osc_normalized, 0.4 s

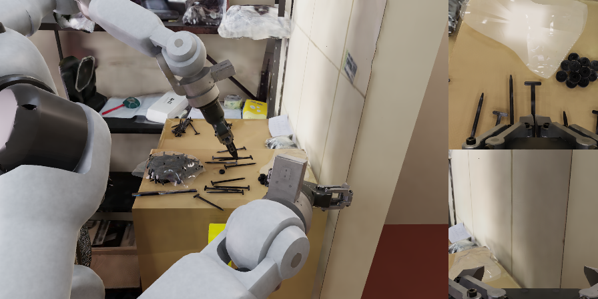R 425 -334 198, 93 28 -24, 28 -96 -1, 102. L 503 -59 93, 35 -24 -91, -56 -83 1, 4. Camera -141 -630 595, 63 60 -49, 69 -72 1

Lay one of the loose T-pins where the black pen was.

[0.000, 0.000, 0.000, 0.000, 0.000, 0.000, -1.00, 0.257, 0.226, -0.009, 0.013, -0.005, -0.028, 1.00]
